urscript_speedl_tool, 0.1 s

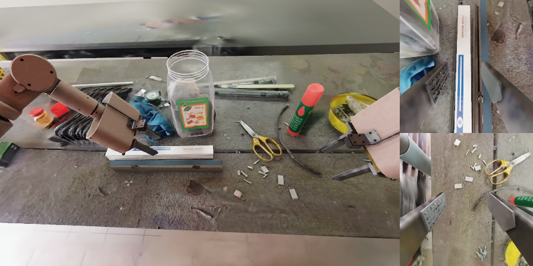R 310 424 209, -38 93 2, 3 -1 100, 70. L -173 485 318, 56 83 -1, 0 -1 -100, 52. Camera 573, -4 80 59, 100 5 0

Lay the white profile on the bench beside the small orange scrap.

speedl(in_tool([0.030, -0.001, 0.021, 0.00, 0.00, 0.00]), a=5) # right
rq_move(37) # right
speedl(in_tool([-0.008, 0.002, -0.003, 0.00, 0.00, 0.00]), a=5) # left
rq_move(93) # left
